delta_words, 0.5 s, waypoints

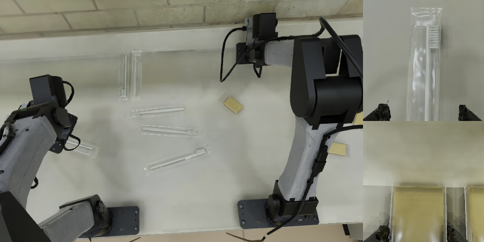R 208 688 540, -3 79 61, 100 0 5, 40. L -360 624 222, -49 86 16, 30 0 95, 47. Camera 702, -2 92 39, 100 2 0

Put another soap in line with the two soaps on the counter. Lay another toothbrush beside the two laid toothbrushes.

R left 3 up 47 near 27 ccw 3 close 1 L right 1 down 3 tipright 1 open 1
